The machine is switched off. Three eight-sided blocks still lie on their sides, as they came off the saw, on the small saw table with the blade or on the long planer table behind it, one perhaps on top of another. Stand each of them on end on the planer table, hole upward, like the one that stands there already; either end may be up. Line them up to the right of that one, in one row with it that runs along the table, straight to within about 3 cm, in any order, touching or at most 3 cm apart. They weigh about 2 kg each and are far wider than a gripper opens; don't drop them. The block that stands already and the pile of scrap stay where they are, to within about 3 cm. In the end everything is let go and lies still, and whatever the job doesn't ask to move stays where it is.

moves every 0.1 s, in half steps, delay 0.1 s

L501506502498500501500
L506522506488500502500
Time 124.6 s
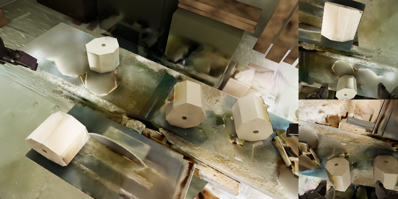C552 R614615317509587548403497523088 L415612362511587549402501520088

L511546515476498504500
L518578523458496506500
L525608530441494507500
L526636534427492508500
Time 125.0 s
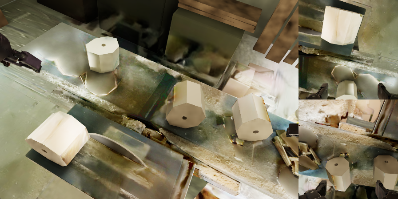C552 R614615317509587548403497523088 L417619364509592538402502519088

L524662534411488506500
L521682531400482504500
L515694527392476498500
L511702522384470494500
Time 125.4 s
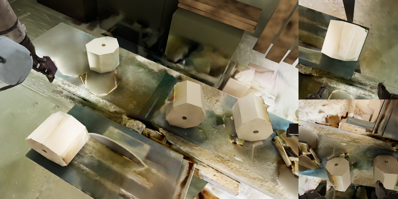C552 R614615317509587548403497523088 L420639368505600502401505513088

L505704515381464491500
L502700512382458487500
L499692509384454486500
L496680508389450484500
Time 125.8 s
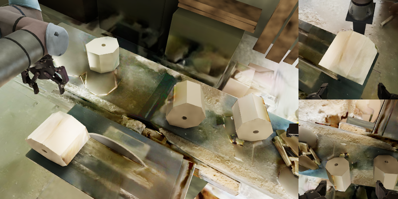C552 R614615317509587548403497523088 L420663370512589455401510493088

L494666508398450485500
L494650508409452486500
L494630506422456488500
L494606506437462489500
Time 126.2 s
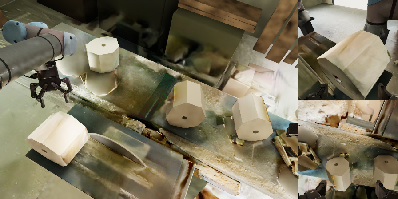C552 R614615317509587548403497523088 L420683371529562427405508469088

L496578506453472492500
L497550503471482495500
L497528503482490497500
L499514503491494499500
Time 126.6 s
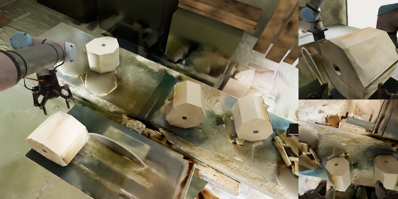C552 R614615317509587548403497523088 L419692371539547421409504458088

L499506503
hold
hold
hold
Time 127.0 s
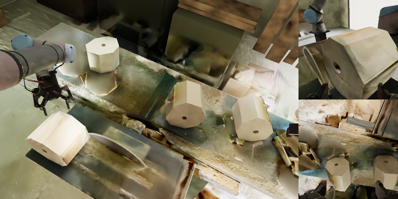C552 R614615317509587548403497523088 L419693371540546421410504457088

R498500507500496500500
R490502527500488500500
R477506558503474501500
R458512596505458503500
R434520636506440504500
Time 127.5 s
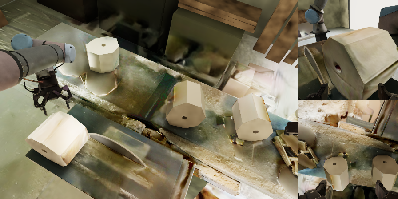C552 R613616321506587549401497517088 L419693372540546421410503457088

R399532673508424506500
R359548703511408507500
R378542665508426506500
R337558676509416508500
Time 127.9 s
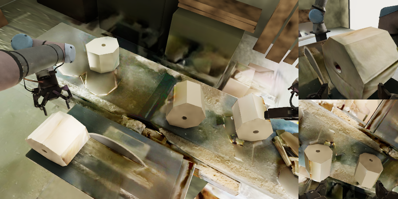C552 R601620342487585550401494485088 L419693372540546421410503457088

R291576683511408507500
R321564646508426506500
R266586652511414509500
R318568607508436506500
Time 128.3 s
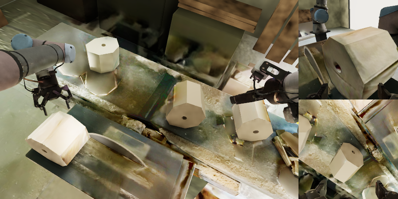C552 R579628362469583546412493453088 L419693372540546421410504457088

R257592613509422509500
R310572580506442506500
R241602578508426510500
R297580555507442508500
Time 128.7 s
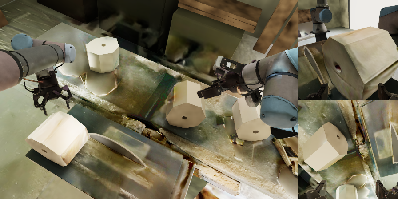C552 R554638374454580537430492429088 L419693372540546421410504457088

R228612544508428512500
R287588527505444509500
R223618510508430512500
R285592500505446509500
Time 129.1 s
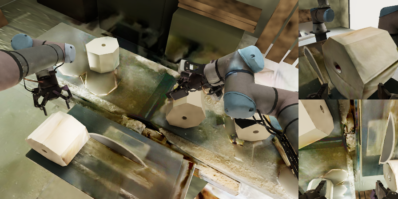C552 R525650379442577525452492413088 L419693372540546421410504457088

R229618477506434513500
R291592475505450509500
R246616448506440511500
R308590454505456509500
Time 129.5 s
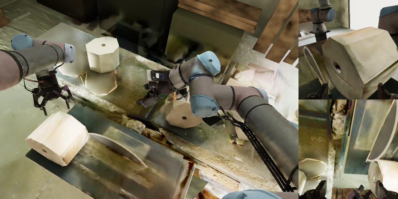C552 R496662377434574512475493404088 L419693372540546421410504457088

R274610428504446511500
R260620405504444511500
R306598419503454509500
R311600407503454509500
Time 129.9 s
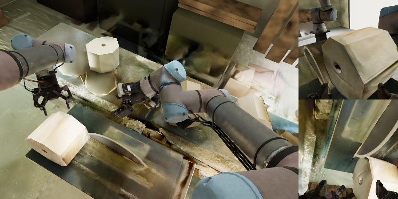C552 R469675369430571498497494400088 L419693372540546421410504457088

R337590411503460509500
R369574423503468508500
R410552444502478506500
R444532466501486504500
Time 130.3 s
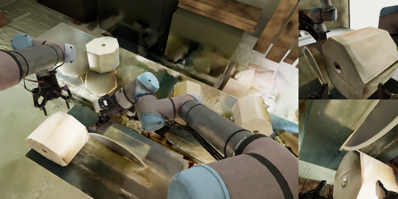C552 R451685359429569488512495401088 L419693372540546421410504457088

R470516480501492502500
R484508491
R492504496
R496502499
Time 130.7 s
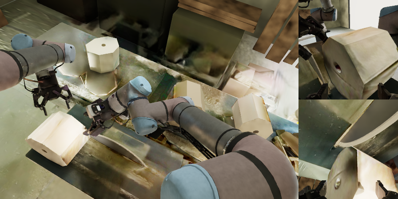C552 R447687357428568486515496401088 L419693372540546421410504457088

hold
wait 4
R499508492 L497508492
R497518484 L494518483
R495526478 L492526475
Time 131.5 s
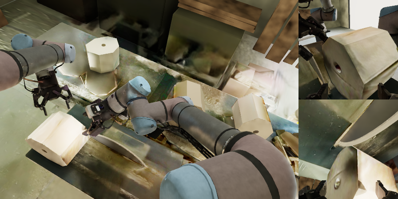C552 R447687356428568485516496401088 L419693371540546421410503457088

R493532473 L489528472
R493532473 L488530470
R495526478 L491522478
R496524480497502499500 L492520477
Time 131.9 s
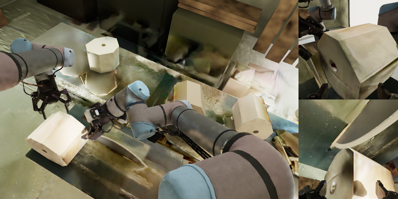C552 R446691353428568485516496401088 L418697368540546421410503457088

R494524483 L493520479
R494524483 L493520479499500498500
R494524483 L493520479
R494522483 L494518481
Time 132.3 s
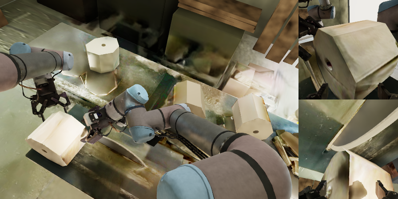C552 R445693351428568485515495401088 L417699365540545420410504457088

R494522483 L494516483
R496516487 L496512487
R496516489 L497512486
R495514491 L498510488
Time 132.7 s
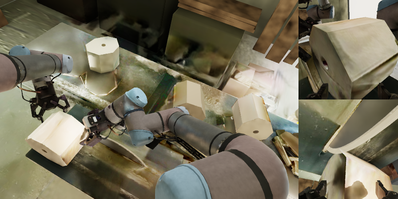C552 R445696350428568485515494401088 L416701364540545420410504457088

R493514492 L500510487
R494514494 L500510487
R494514494 L500508487
R494512494 L501508489
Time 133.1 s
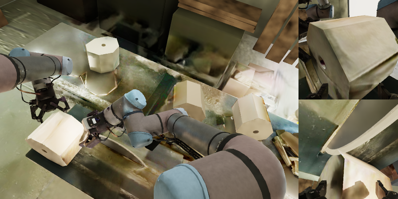C552 R444697349428568485515494401088 L416702362540545420410504457088

R496512495 L501506489
R494508496 L504504492
R495506497 L504502494
R494506500 L507500496
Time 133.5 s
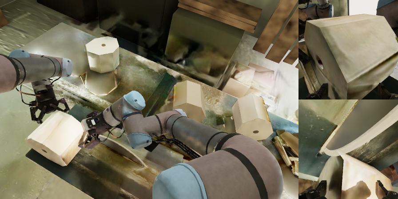C552 R443698348428568485515494401088 L416703361540545420410504457088

R494504502 L507500496
R493502504 L507498496
R493502504 L507498496
R493502504 L507498496
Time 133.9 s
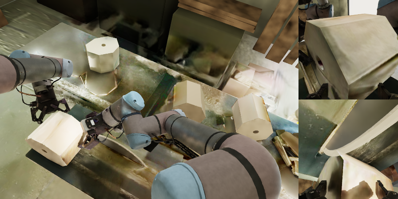C552 R442699348429568485515494401088 L417703360540545420410504457088

R495500504 L507498496
R495500504 L508498497
R497500503 L508498497
R496498501 L506498498
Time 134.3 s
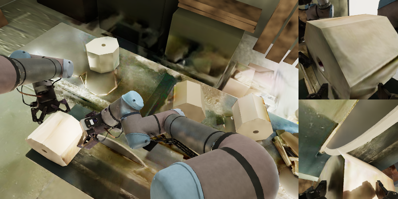C552 R442699349429568485515494401088 L418703360540545420410504457088

R496498501 L506498498
R496498501 L506498498
L506498498
L504498499
L504498499
L504498499
L504500499
L504500499
L504500499
L504498499
L504498499
L504498499
L504498499
L504498499
L504498499
R496498501 L506498498
R496496501 L508498497
R494496502 L508498497
R494494502 L509496497
R494492502 L509496497
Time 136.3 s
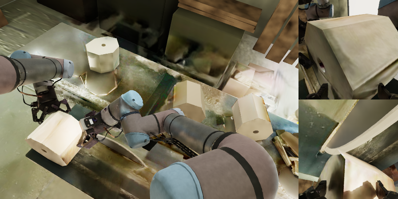C552 R442699349429569485515494401088 L418703360540546421410504457088

R494488502 L509494497
R493486504 L508492497
R493484504 L508490497
R493480504 L508486497
R493478504 L508484497
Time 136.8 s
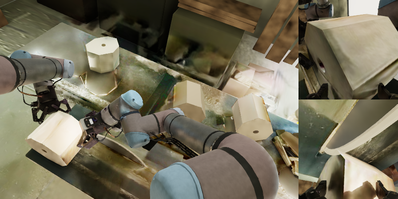C552 R442699349429569485515493401088 L418702360540546420410504457088

R493474504 L508480497
R492474503 L508478497
R492476503 L508480497
R494478502 L508484497
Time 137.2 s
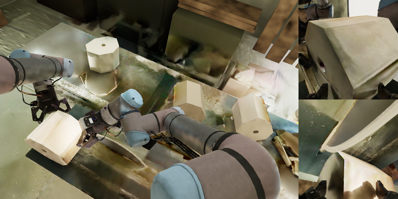C552 R442697349429569485515493401088 L418701360540546421410504457088

R494482502 L509488497
R495486504 L509490497
R495488504 L509492497
R495488504 L509494497
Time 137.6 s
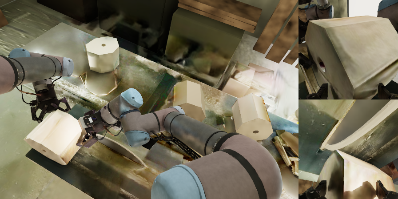C552 R441696349429569485515493401088 L418700360540546420410504457088

R495488504 L509494497
R495488504 L509494497
R495488504 L509494497
R495490504 L509496497
R495490504 L509496497
R495490504 L509496497
R495490504 L509496497
R495490504 L509496497
R494482506 L509486501
R493472511 L508478504
R490466520 L505472515
R489462529 L504468524
R487466532 L502472525
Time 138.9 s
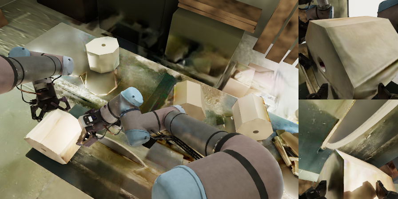C552 R441694350429569485515493401088 L418698361540546420410504457088

R489472537 L504478530
R493480542 L507486534
R496486546 L511490539
R496490544 L510494537
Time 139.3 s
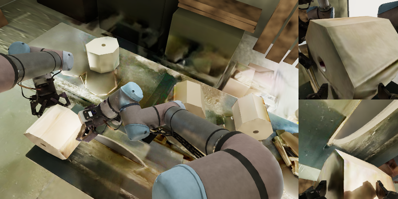C552 R441692354429569485515494401088 L418696365540546421410504457088

R500492544 L515496537
R504494545 L521500537
R509496546 L526502540
R513498546 L528504541
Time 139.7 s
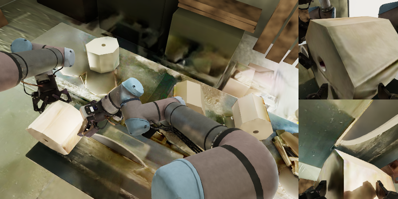C552 R442692359429569485515494401088 L419696370540546421410504457088

R511498539 L526502534
R513498538 L528502533
R513498540 L528502535
R514500542 L531502536
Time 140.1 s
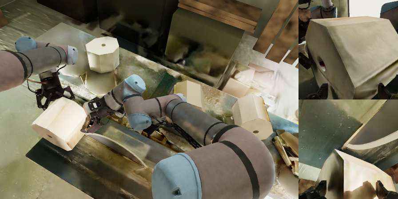C552 R444693364429569485515494401088 L421697375540546421410504457088

R516500543 L532504538
R513498538 L530502532
R513498538 L530502532
R513498538 L530502534
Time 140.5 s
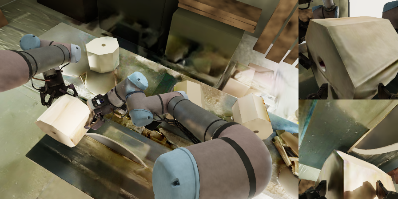C552 R446693368429569485515494401088 L423697379540546421410504457088

R514498542 L531502536
R516498543 L534502539
R513496538 L530500532
R515496537 L532498534
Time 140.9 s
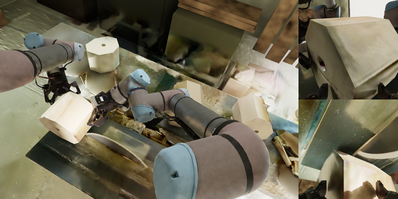C552 R449694373429569485515494401088 L425698384540546421410504457088

R513494538 L532498534
R516494541 L533496535
R516494543 L534496539
R512494536 L532496532
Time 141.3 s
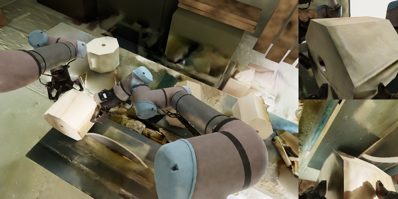C552 R451694377429569485515494401088 L428698388540546421410504457088

R513492538 L532496532
R513490538 L532494534
R514490542 L533492535
R516488543 L534492539
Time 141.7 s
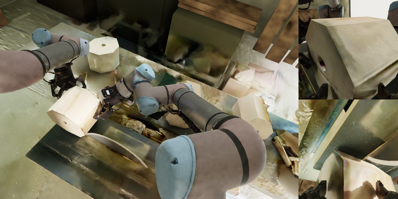C552 R453694381429569485515494401088 L430698392540546421410504457088

R512488536 L532492532
R512486536504500499500 L532490532501500497500
R512484536508498497500 L532486532505500496500
R513482540511498496500 L533484535509498495500
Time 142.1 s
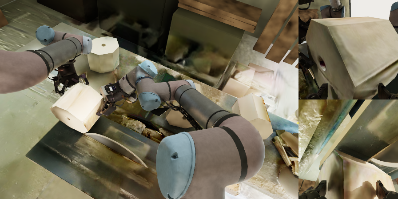C552 R455693386429569485515494401088 L432698397540546421410505457088

R516482541514498497500 L535482537511498494500
R512484536514498497500 L531484530509498495500
R513482534516498497500 L534482531513498494500
R514480535520498496500 L535480528515496495500
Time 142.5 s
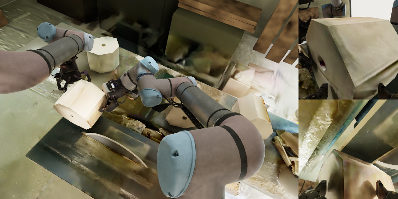C552 R458692390431571488516499401088 L435696401541549423410508457088

R516476537523498494500 L536476532519496494500
R517472539526498496500 L539472534523496492500
R515472531522498497500 L534474527518496492500
R515470531524498496500 L536474526520496491500
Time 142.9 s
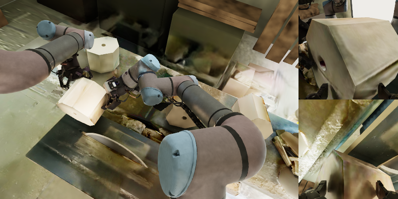C552 R460691394433574493517506402088 L437695405543554428411514457088

R518472530526498496500 L537472523522496491500
R519470532529496492500 L540470525524496490500
R518470530527496493500 L540470525525496492500
R520470529529496492500 L542470524527496491500
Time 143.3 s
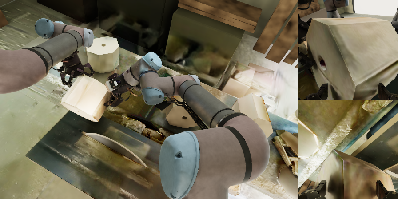C552 R463689397435576500518515403088 L440692409546559434412521458088

R523470530531496492500 L544470523528496491500
R523468530535496492500 L544468525532496489500
R517472526530496494500 L540472520526496489500
R519472525532496494500 L540472520528496489500
